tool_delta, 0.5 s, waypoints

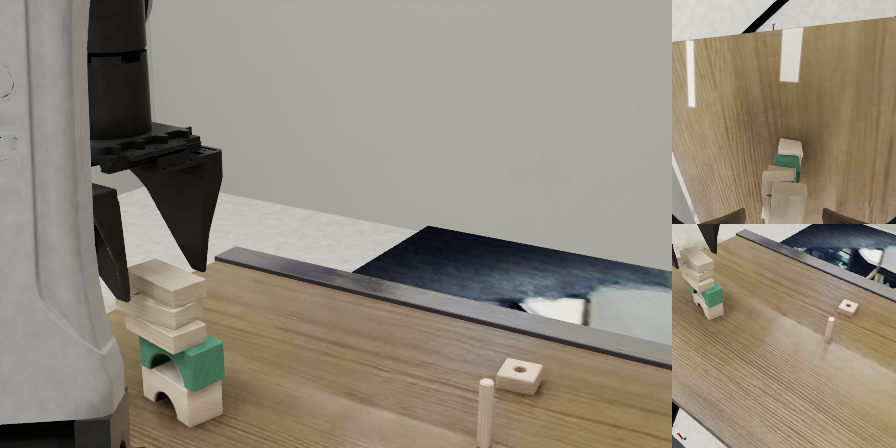R -119 233 596, 0 100 -1, 61 1 79, 66. Camera 337, 0 32 95, 100 0 0

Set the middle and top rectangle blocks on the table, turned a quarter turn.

R499497515501499502500
